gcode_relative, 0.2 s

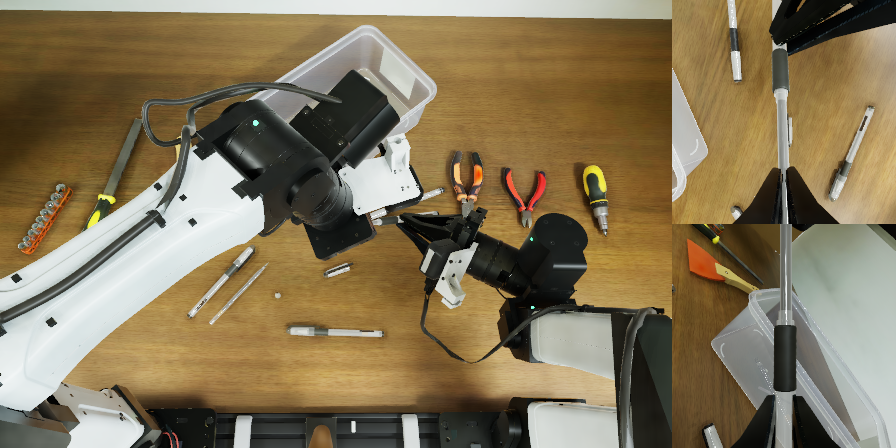R 273 -105 142, 49 86 -13, 63 -24 74, 10. L 249 -23 202, 13 -30 -95, -93 -37 -2, 3. Camera 39 -1 747, 36 -1 -93, 1 -100 1

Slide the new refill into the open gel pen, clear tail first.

T1 G91 G1 X0.0 Y0.0 Z0.0 A0.0 B0.0 C0.0 S0.0
T2 G91 G1 X1.7 Y-3.9 Z-2.5 A0.0 B0.0 C0.0 S0.0
